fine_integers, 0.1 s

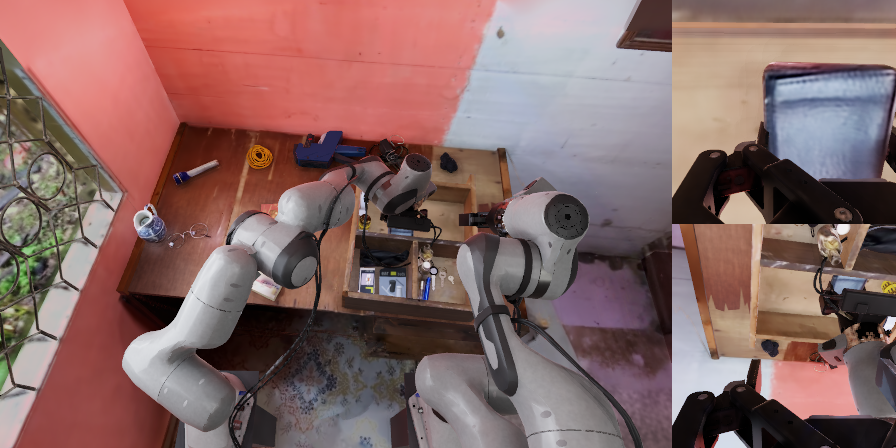R 351 -357 393, 49 1 -87, -1 100 1, 88. L 538 -222 28, 0 1 -100, 13 99 1, 80. Camera -134 -18 1224, 49 1 -87, 1 -100 0
35137,-35716,39253,-143,26344,119,8759,53814,-22162,2836,-1989,-31331,-98,7990

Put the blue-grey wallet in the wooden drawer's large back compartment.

35137,-35717,39255,-143,26343,119,8760,53984,-22290,1923,-1982,-31347,-54,6624
